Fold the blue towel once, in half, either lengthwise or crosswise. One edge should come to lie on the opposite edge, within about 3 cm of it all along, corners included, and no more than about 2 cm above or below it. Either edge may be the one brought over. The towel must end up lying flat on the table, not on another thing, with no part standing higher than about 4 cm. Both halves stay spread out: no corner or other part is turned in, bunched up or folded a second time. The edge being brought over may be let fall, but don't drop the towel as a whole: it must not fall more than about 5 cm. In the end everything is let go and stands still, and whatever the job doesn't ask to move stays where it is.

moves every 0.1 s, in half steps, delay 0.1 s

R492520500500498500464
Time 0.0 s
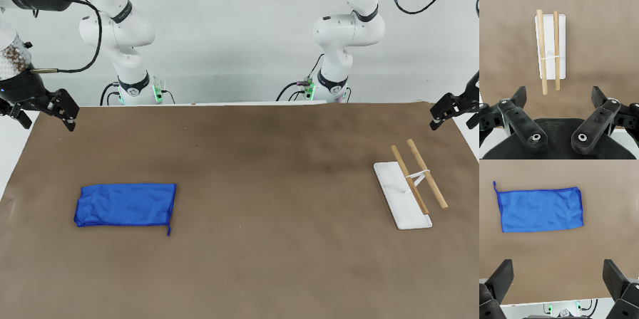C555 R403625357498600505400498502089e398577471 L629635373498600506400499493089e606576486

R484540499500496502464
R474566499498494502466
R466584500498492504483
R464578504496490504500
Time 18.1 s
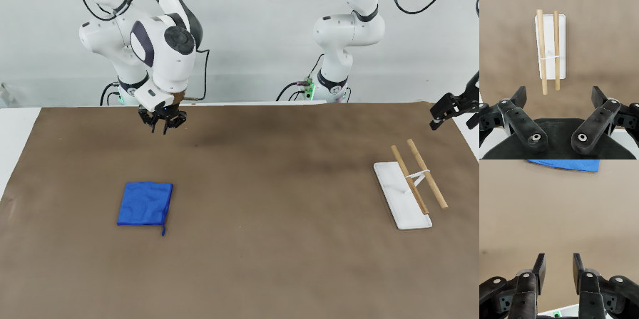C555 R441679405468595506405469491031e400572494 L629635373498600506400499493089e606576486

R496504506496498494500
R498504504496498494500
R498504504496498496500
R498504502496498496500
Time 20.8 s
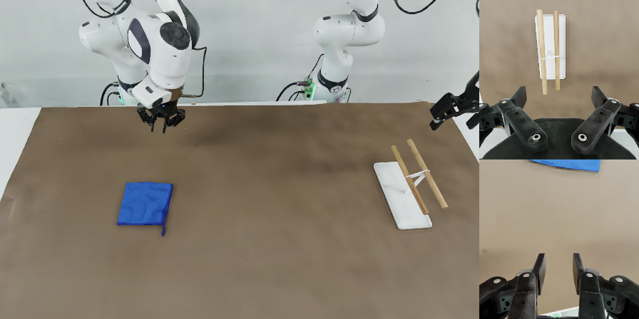C555 R440680406470595503405471491031e399572497 L629635373498600506400499493089e606576486

hold
hold
hold
hold
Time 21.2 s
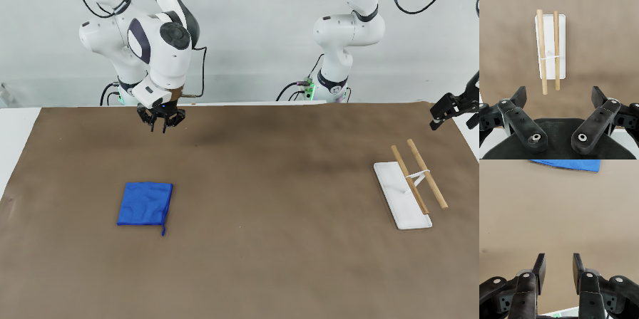C555 R440680406470595503405471491031e399572497 L629635373498600506400499493089e606576486

done
